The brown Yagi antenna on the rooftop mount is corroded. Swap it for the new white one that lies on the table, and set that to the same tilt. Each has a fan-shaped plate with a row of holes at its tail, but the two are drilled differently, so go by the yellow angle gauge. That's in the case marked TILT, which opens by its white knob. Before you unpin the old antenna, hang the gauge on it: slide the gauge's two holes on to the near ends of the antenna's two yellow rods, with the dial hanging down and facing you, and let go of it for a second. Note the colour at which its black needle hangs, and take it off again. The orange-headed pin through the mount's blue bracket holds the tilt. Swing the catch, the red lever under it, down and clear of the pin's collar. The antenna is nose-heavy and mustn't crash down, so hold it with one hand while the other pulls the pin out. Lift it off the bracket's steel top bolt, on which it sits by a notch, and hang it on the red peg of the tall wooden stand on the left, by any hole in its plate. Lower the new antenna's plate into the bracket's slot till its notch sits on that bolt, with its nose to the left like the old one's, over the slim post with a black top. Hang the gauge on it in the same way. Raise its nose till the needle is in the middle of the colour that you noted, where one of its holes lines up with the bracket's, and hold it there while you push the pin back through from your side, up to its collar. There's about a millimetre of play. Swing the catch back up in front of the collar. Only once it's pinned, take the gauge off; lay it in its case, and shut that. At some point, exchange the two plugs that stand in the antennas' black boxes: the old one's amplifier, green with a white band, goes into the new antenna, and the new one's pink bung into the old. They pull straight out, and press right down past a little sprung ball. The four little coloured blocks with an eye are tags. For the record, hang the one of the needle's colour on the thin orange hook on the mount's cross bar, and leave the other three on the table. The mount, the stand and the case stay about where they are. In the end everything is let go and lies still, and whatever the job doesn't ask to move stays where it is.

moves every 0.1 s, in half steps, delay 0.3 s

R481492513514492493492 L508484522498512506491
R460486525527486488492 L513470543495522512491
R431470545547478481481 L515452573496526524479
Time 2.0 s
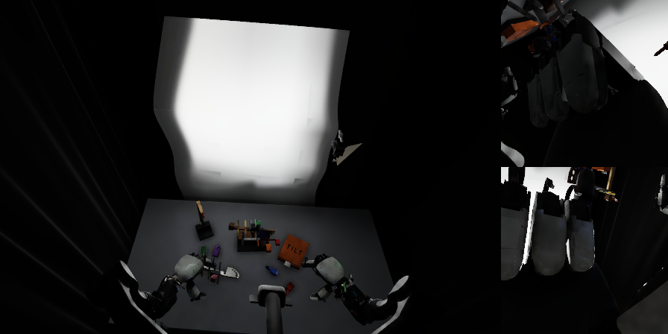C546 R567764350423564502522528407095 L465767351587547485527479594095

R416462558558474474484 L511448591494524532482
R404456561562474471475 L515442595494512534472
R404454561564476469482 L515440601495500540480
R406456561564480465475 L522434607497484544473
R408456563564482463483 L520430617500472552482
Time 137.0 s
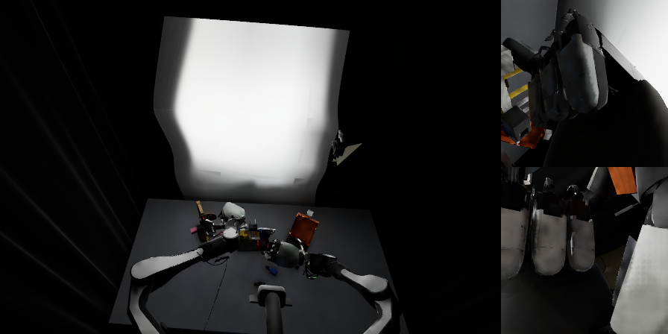C546 R529763375439578515579561499019 L486751399523597499509499600019

L512482499499498512490
L508492499
L504496502
hold
hold
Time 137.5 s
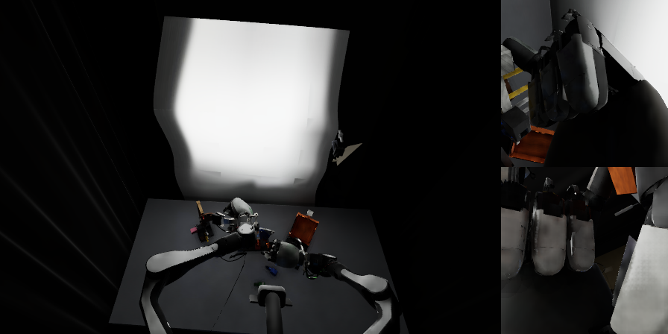C546 R529763375439578515579561499019 L487743398501600498507502600019

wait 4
L500496502
L502494502500500504490
L502494500
hold
hold
hold
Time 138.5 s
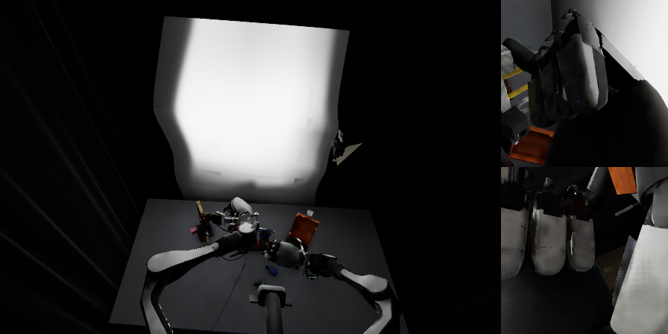C546 R529763375439578515579561499019 L487743399500600498506502600019

hold
R500502506
R499502512
R499502516
R499500518
R499500516
R499500518
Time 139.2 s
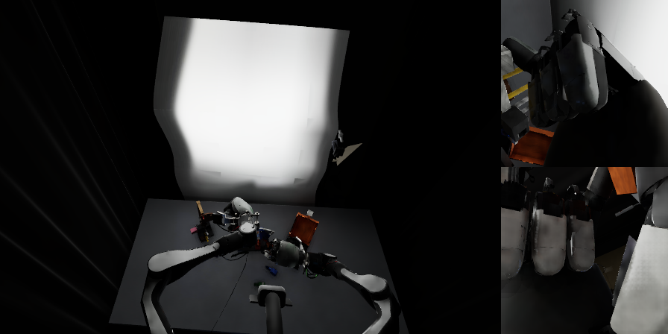C546 R529763376439578514579562499019 L487743398500600498506502600019

R501500512
R501502512
R499502512
R499502516
R499500512
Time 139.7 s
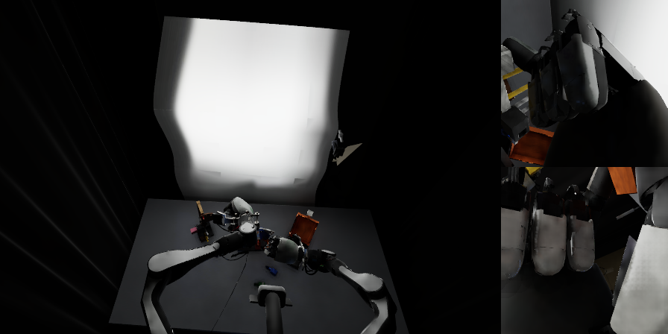C546 R528763379439578515579562499019 L487743399500600498506502600019

R499500512
R499502514
R501502516
R501502510
R500500504
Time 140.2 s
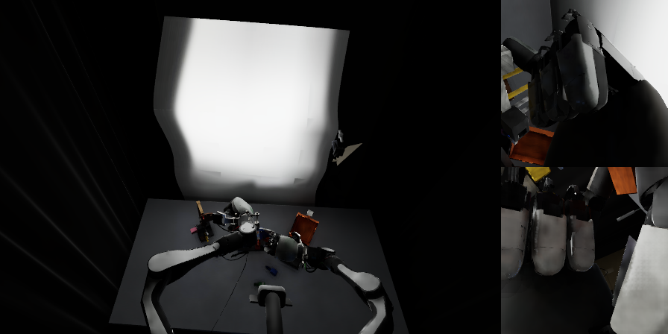C546 R528763382439578514579561499019 L487743399500600498506502600019

R500500504
R500500504
R500500504
R500500504
R500500504
R500500504
hold
hold
hold
R500500500
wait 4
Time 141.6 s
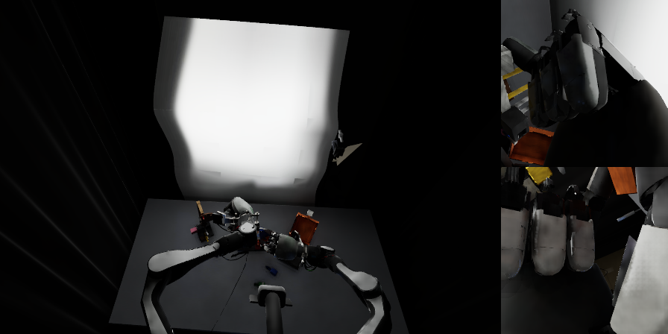C546 R528763383439578514579562500019 L487743399500600498506502600019

R500500500500500500520 L500500500500500500524
R500500500500500500520 L500500500500500500524
R500500500500498500516 L500500500500500500518
R499502492498496500510 L500502498500500498512
R499502492500496500507 L500502498500500498508
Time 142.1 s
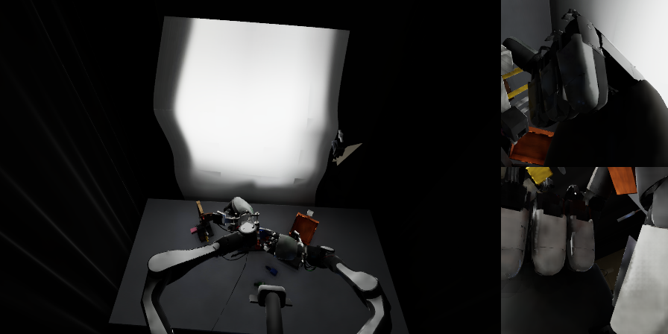C546 R528763384439578515579562499021 L487742399499600498506502600023

R497502492498498500506 L500502498500500500506
R500502494498498500506 L502502500500500500505
R500500498500500500505 L500502500500500500505
R500500500500500500505 L500500500500500500505
R514482495500500500505 L498482500500500500505
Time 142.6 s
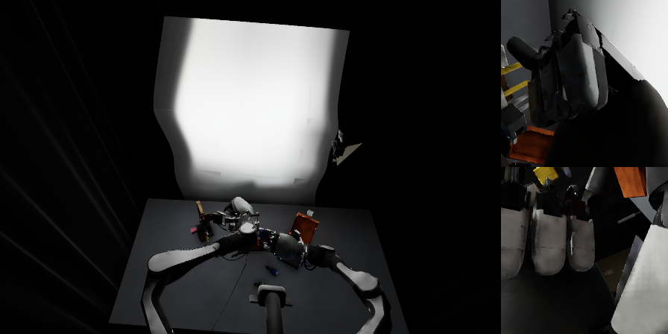C546 R529763384439578515579562499029 L488742399500600499507501600033

R527464492500500500505 L496464498
R552462502496512500505 L504448494497496484505
R574466519492524499505 L509444489494490470505
R585486544486542499506 L513452483488484451506
R587502562484556499506 L519462479485480435506
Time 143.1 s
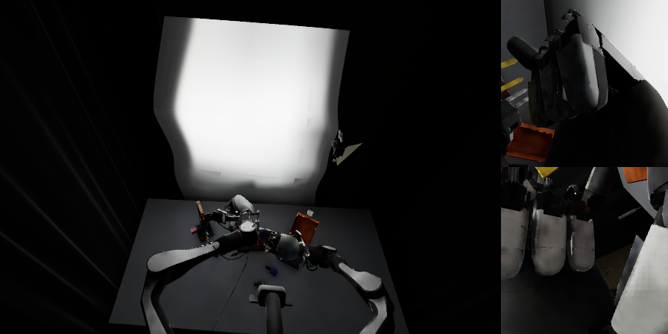C546 R530760383439578514579562498030 L488738399501600499507501600034

R559524570478560500506 L518468475483476431506
R527540564470556500506 L514468477481476431506
R493554545456550507506 L514470477479478435505
R470558524447546518506 L514472477480480439505
R468548502440542528506 L509480481485486457500
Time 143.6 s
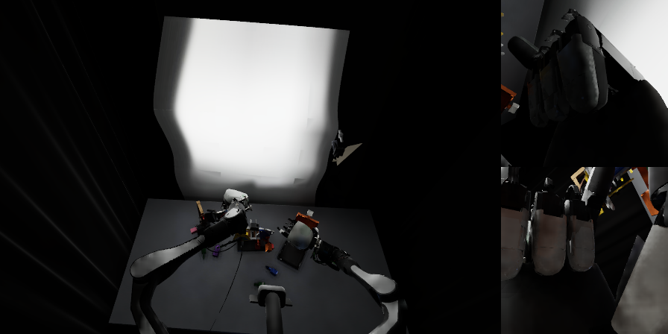C546 R548758396446580528569560460031 L493727395547588494494510599036

R475538488438540533506 L505486486490490471500
R480530475436538535505 L503494492493496484500
R484526469434536535505 L504498494496500494500
R483520463436532535505 L504500498
R481516461440530534505
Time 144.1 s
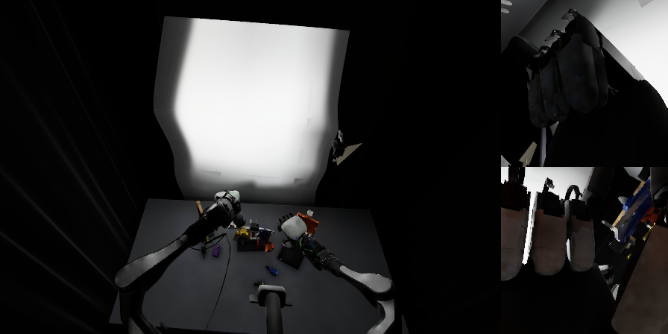C546 R545770400438578512533540414033 L496722391577564494487525596037

R484510469458520527505
R486506475471514518505
R495502488486506507505
R498498494494502504505
R500498500500500500505
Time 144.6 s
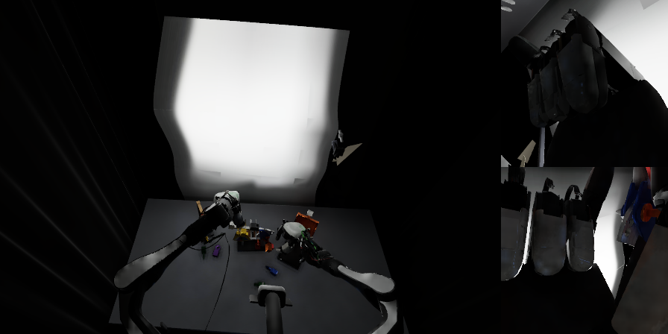C546 R540774392420560498503500400033 L496721391578563493487526596037

R502498502500500500505
hold
hold
hold
hold
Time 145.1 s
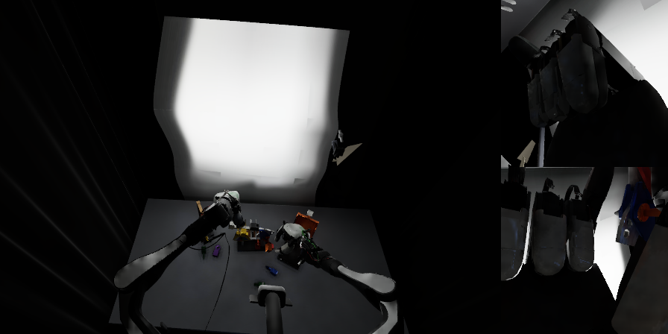C546 R540774391418557497502496400033 L496721391578562493487526596037

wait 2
R492512499
R484522497500500498500
R476526498
R466526494
R468522494
R472518496
R484512497500500500477
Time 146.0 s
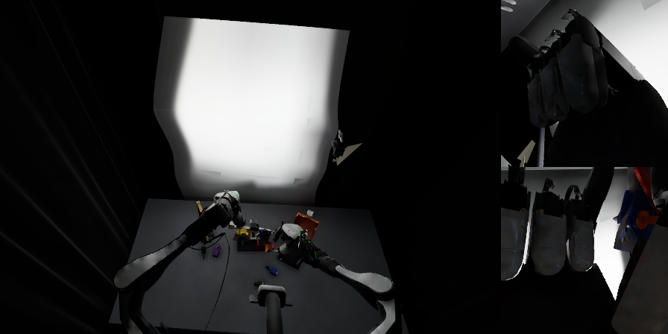C546 R538776392419558497501497400034 L496721391578562493487526596037

R492506499500500500477
R496502498500502500483
R498502498500500500493
R500502498500500500493
R500502500500500500493
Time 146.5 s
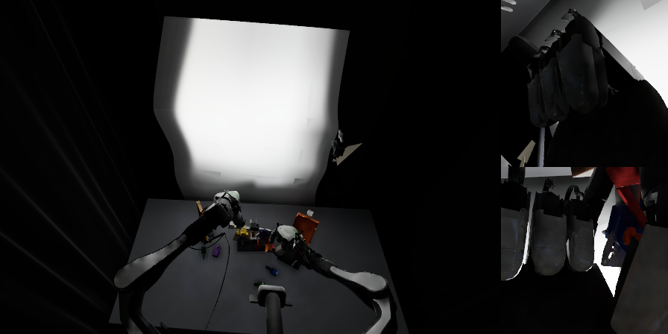C546 R533779391419558497501497400023 L496721391578562493487526596037

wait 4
R506488500
R514476499
R522468500
R528462500
R526458504
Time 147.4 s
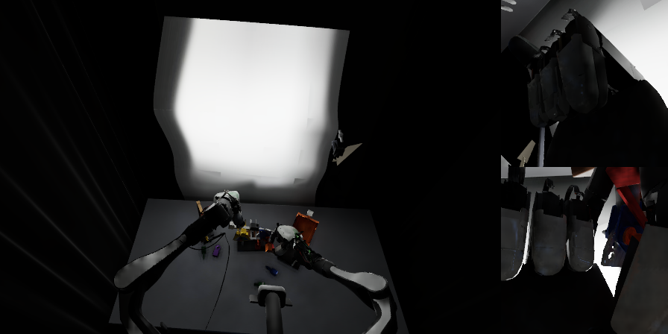C546 R534779391419559497501497400023 L496721391578562493487526596037

R523454506
R517454507
R513454507500504506490
R506466506500504506490
R504476506500504506490
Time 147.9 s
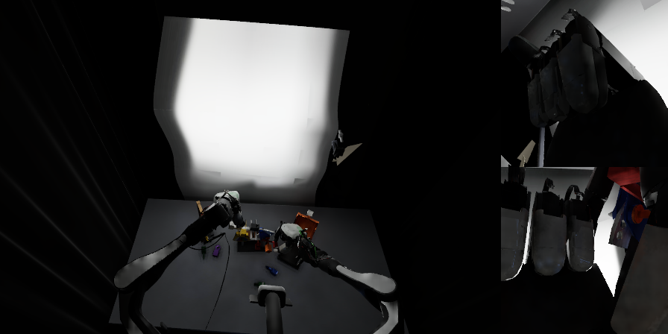C546 R538773390420560496503496400023 L496721391578562493487526596037

R502484506
R500488506
R500488506
R500488506
R500490504
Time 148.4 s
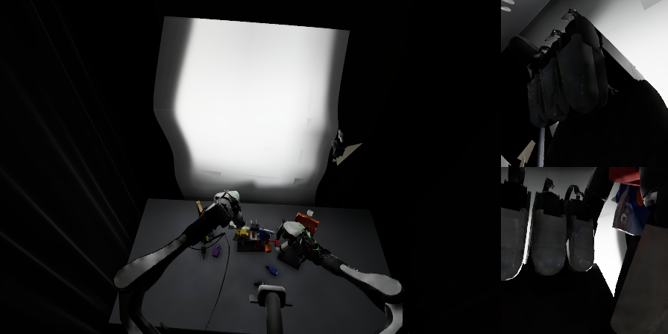C546 R539769390420559496502496400023 L496721391578562493487526596037

R500492504
R500494504
R500496504
R498496504
R498496504
